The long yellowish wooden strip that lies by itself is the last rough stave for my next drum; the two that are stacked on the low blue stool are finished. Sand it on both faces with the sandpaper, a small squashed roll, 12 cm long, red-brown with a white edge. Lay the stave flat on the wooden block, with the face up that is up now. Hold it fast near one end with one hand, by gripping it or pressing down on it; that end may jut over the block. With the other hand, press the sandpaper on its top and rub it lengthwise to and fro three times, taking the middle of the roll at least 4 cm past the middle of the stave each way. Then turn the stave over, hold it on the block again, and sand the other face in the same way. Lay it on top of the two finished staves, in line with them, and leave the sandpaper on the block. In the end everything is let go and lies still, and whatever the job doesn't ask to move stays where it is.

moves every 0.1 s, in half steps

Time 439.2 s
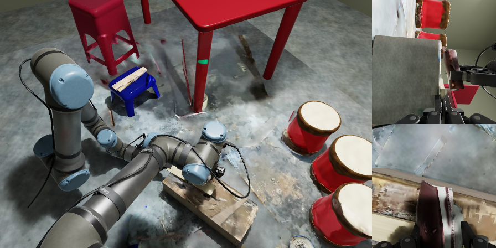C554 R526725351500600499592500461053 L489734366593491464495401511005

R497510494501506498490 L501498503509490505495
R496512491 L501498503512488507495
R495510493502504501490 L501500503510490506495
R495510493500504500490 L501500503511490504495
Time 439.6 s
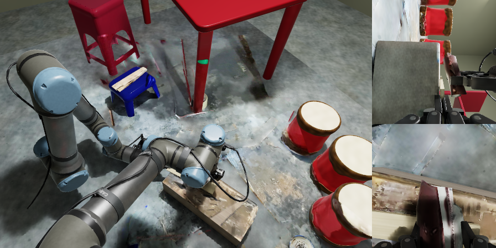C554 R525727350500600499591500459053 L489734366595497470498400505005

R497510494 L501498503510490503495
R497508494500504500490 L501498503509490505495
R498508496 L502498501505494503495
R498510496
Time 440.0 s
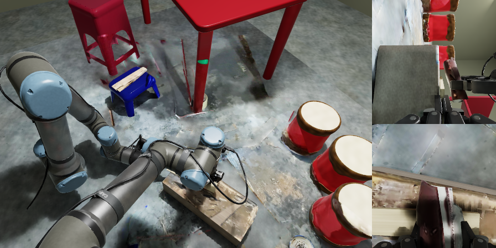C554 R525728349500600499590500457053 L489734366597500475500400500005

R498510499
R498510499
R498510499
R498510499500502500490
